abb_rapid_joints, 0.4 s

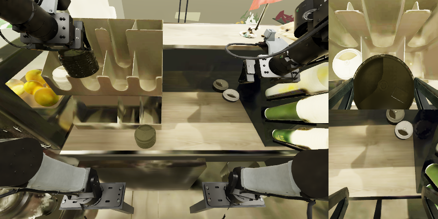R joints -14 77 99 -84 -6 -12, 276 -299 303, 47 -1 -88, -1 -100 0, 98. L joints 4 83 122 -88 3 3, 298 262 392, 65 0 -76, 0 -100 0, 81. Camera -79 13 568, 65 -2 -76, -1 -100 2
T_ROB_R: MoveAbsJ [-13.9,77.3,98.8,-84.0,-6.0,-11.6], vmax, fine, tool0;
T_ROB_R: g_MoveTo 98.2;
T_ROB_L: MoveAbsJ [3.5,83.0,121.8,-88.2,2.6,2.9], vmax, fine, tool0;
T_ROB_L: g_MoveTo 80.6;

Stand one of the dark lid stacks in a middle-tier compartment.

T_ROB_L: MoveAbsJ [3.2,87.0,123.3,-86.0,2.2,2.8], vmax, fine, tool0;
T_ROB_L: g_MoveTo 75.4;
